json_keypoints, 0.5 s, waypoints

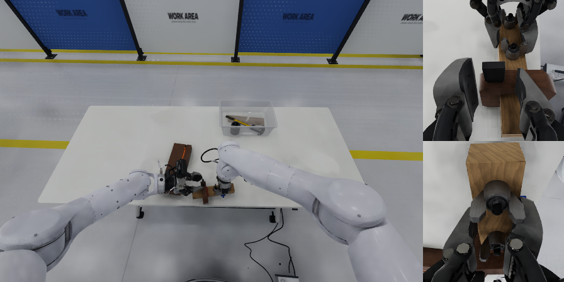R 438 -18 48, -3 8 -100, -99 -17 2, 37. L 447 70 88, 15 -95 -26, -98 -17 5, 38. Camera 174 14 808, 56 2 -83, 3 -100 -1
{"right": {"points": [441.8, -27.8, 167.3, 465.9, -13.0, 47.3, 409.9, -22.4, 48.3]}, "left": {"points": [428.4, 183.8, 119.3, 418.6, 64.5, 89.2, 475.3, 74.5, 86.5]}}

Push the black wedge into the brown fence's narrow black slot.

{"right": {"points": [441.7, -27.5, 167.3, 447.7, -16.0, 47.6, 428.0, -19.3, 48.0]}, "left": {"points": [425.3, 215.5, 144.9, 413.5, 95.6, 115.9, 474.9, 106.5, 112.9]}}
